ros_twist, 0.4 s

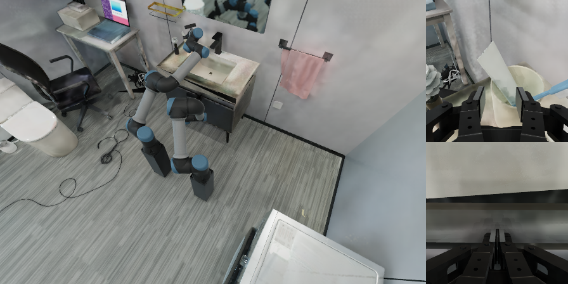R 604 127 349, 96 0 -28, 0 -100 0, 1. L 896 411 675, 45 71 -53, 84 -54 0, 34. Camera -499 -637 1674, 46 26 -85, 49 -87 0

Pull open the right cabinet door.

right_twist: {linear: {x: 0.000, y: 0.000, z: -0.013}, angular: {x: 0.00, y: 0.00, z: 0.00}}
right_gripper: {position: 0.000}
left_twist: {linear: {x: 0.000, y: 0.000, z: -0.001}, angular: {x: 0.00, y: 0.00, z: 0.00}}
left_gripper: {position: 0.034}
